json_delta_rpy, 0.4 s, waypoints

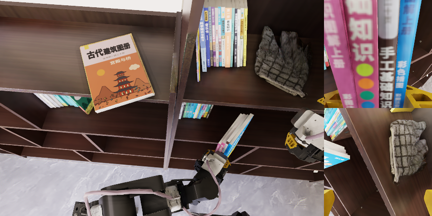R 265 -312 455, 79 18 -59, 60 -40 69, 94. L 226 -175 173, 77 -58 -26, -56 -81 16, 37. Camera 58 18 904, 43 4 -90, 8 -100 0

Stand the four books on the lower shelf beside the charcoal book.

{"right": {"position": {"x": 0.1, "y": -0.1, "z": -0.3}, "rotation": {"roll": 0.1, "pitch": 0.1, "yaw": 0.0}}, "left": {"position": {"x": 145.9, "y": -32.7, "z": -25.3}, "rotation": {"roll": -5.6, "pitch": -15.2, "yaw": 32.5}, "grip": 0.00}}
